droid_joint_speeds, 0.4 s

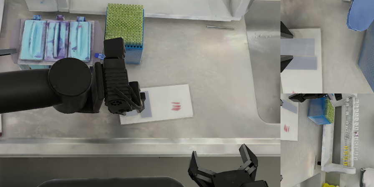R joints 69 -8 -7 -150 -9 3 5, 262 -235 131, 96 12 -25, 13 -99 0, 107. L joints -70 24 -95 -100 157 5 69, 377 -48 32, 3 -21 -98, 11 -97 21, 30. Camera 124 -4 850, 34 -8 -94, -2 -100 8

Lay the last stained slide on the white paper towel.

[0.00, 0.00, 0.00, 0.00, 0.00, 0.00, 0.00, 0.00, 0.00, 0.00, 0.00, 0.00, 0.00, 0.00, 0.00, 0.81]
